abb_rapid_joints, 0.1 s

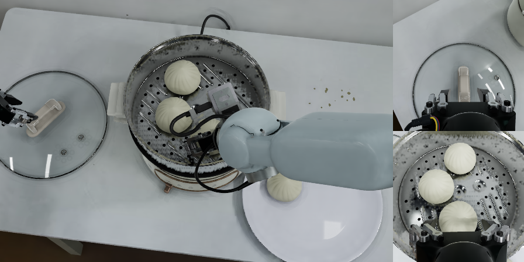R joints 45 65 -104 104 135 -16 32, 502 -25 176, 37 22 -91, 51 -86 0, 89. L joints -47 -37 127 -80 -92 14 19, 543 389 111, 34 -24 -91, -57 -82 0, 54. Camera 112 -37 1138, 38 4 -92, 11 -99 0
T_ROB_R: MoveAbsJ [44.9,65.0,-103.8,103.6,134.9,-15.6,32.5], vmax, fine, tool0;
T_ROB_R: g_MoveTo 89.3;
T_ROB_L: MoveAbsJ [-47.3,-37.0,126.8,-79.6,-92.1,14.3,18.6], vmax, fine, tool0;
T_ROB_L: g_MoveTo 54.3;

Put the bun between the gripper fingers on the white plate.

T_ROB_R: MoveAbsJ [42.7,65.2,-102.9,102.2,133.8,-16.0,32.8], vmax, fine, tool0;
T_ROB_R: g_MoveTo 89.6;
T_ROB_L: g_MoveTo 56.1;
